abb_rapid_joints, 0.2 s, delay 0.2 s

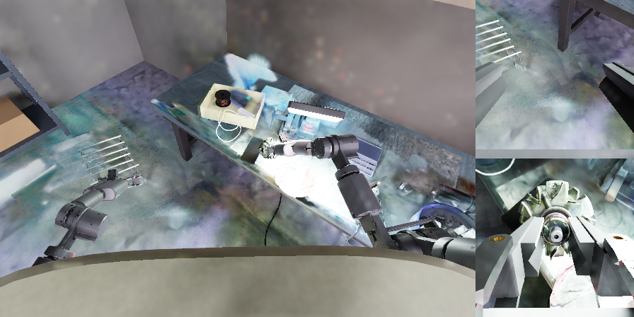R joints -66 93 80 -71 6 55 -7, 707 -176 142, 63 18 -76, 28 -96 0, 22. L joints -81 -90 105 -100 18 44 -23, 604 412 102, 75 0 -66, 2 -100 2, 78. Torso joints 66. Base. Camera 119 2 865, 59 -3 -80, -3 -100 1
T_ROB_R: MoveAbsJ [-66.0,92.5,80.2,-71.4,6.4,55.0,-7.1], vmax, fine, tool0;
T_ROB_R: g_MoveTo 22.2;
T_ROB_L: MoveAbsJ [-80.5,-89.7,104.6,-100.1,17.8,44.4,-22.7], vmax, fine, tool0;
T_ROB_L: g_MoveTo 77.6;
Set_torso [66.2];
Set_base [0.0,0.0,0.0];

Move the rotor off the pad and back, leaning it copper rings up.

T_ROB_R: MoveAbsJ [-67.5,91.5,80.1,-74.5,7.3,56.1,-7.2], vmax, fine, tool0;
T_ROB_R: g_MoveTo 0.0;
